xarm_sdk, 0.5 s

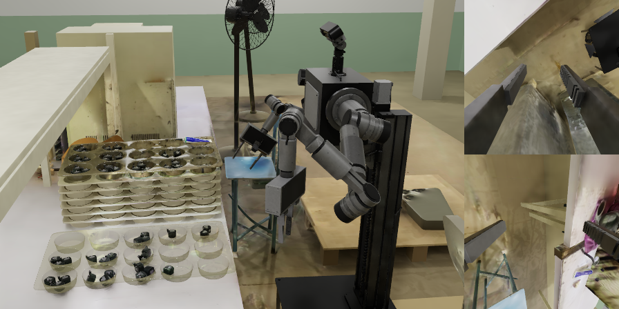R 394 -408 58, 55 -1 -84, 84 -2 55, 92. L 372 635 243, 0 -1 -100, -56 -83 1, 41. Base. Head 0 36. Camera 594 1848 921, -6 -94 -34, -100 7 0
right.set_servo_cartesian([394.2, -408.1, 57.9, 146.9, 0.0, 88.5])
right.set_gripper_position(850)
left.set_servo_cartesian([371.7, 634.5, 242.8, 179.6, 0.0, -34.1])
left.set_gripper_position(378)
base.move(0.0, 0.0, 0.0)
head.move(0.0, 35.5)

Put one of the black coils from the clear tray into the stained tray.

right.set_servo_cartesian([394.3, -408.0, 58.1, 146.9, 0.0, 88.5])
left.set_servo_cartesian([371.8, 634.5, 243.1, 179.7, 0.0, -34.1])
left.set_gripper_position(363)
base.move(14.3, -20.1, -1.5)
